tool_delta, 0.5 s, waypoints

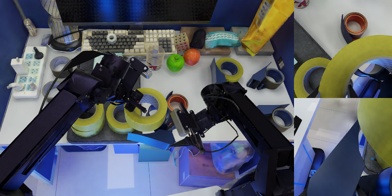R 117 696 271, -78 57 -27, -33 -1 94, 41. L -3 611 369, 44 81 40, 74 -8 -66, 27. Camera 858, 5 86 51, 100 -6 0

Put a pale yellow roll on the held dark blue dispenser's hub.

R500500500500500500459 L519493555491505492473
